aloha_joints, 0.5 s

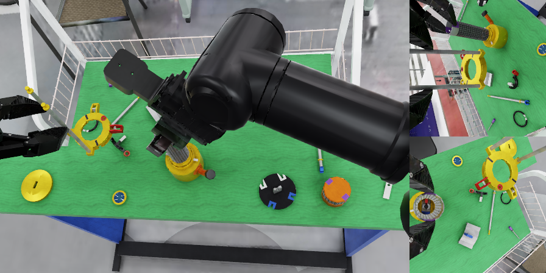R joints -80 -37 77 -107 -101 67 -19, 443 16 213, 23 43 -87, 89 -45 1, 43. L joints -68 83 -57 -135 -70 -54 -20, 423 179 308, 56 -44 -70, 62 78 0, 61. Camera 160 -200 874, 38 19 -91, 10 -98 -16
[-1.195, 1.445, -1.002, -2.361, -1.219, -0.935, -0.357, 0.65, -1.395, -0.640, 1.349, -1.874, -1.756, 1.173, -0.329, 0.45]

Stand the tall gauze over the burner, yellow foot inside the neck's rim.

[-1.195, 1.445, -1.002, -2.361, -1.219, -0.935, -0.357, 0.22, -1.385, -0.644, 1.353, -1.879, -1.743, 1.163, -0.326, 0.00]
